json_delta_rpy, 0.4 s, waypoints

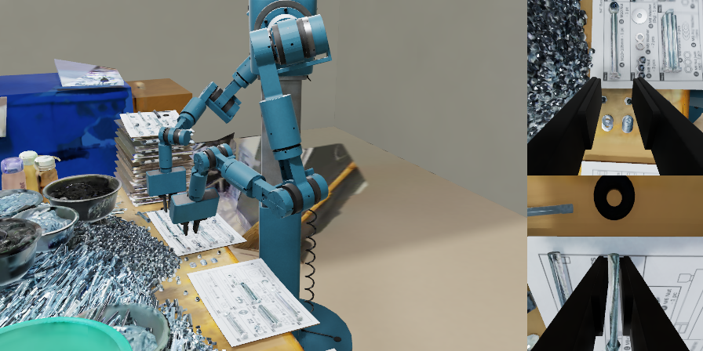R 414 -181 26, 3 -6 -100, -91 -42 0, 9. L 292 166 101, 18 -40 -90, -90 -43 1, 25. Base. Camera 102 1784 873, -2 -94 -34, -100 3 0

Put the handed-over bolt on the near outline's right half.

{"right": {"position": {"x": 0.2, "y": 1.1, "z": -0.6}, "rotation": {"roll": 0.0, "pitch": 0.1, "yaw": 0.0}, "grip": 0.30}, "left": {"position": {"x": 0.2, "y": 0.3, "z": 0.0}, "rotation": {"roll": 0.1, "pitch": 0.0, "yaw": 0.0}, "grip": 0.33}}
